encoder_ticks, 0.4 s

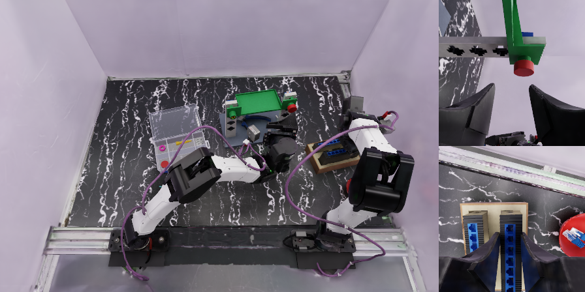R joints -13 91 61 -41 34 57, 304 -444 91, 15 -61 -78, -97 -25 0, 27. L joints -66 135 94 36 -60 -93, 368 -209 177, 99 -10 -6, 5 -3 100, 46. Camera -186 13 939, 51 2 -86, 1 -100 -2
1903,3079,2741,1586,2430,2698,27,1292,3579,3115,2455,1360,995,46

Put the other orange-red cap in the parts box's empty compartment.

1903,3079,2741,1586,2430,2698,14,1291,3584,3142,2484,1354,1024,47
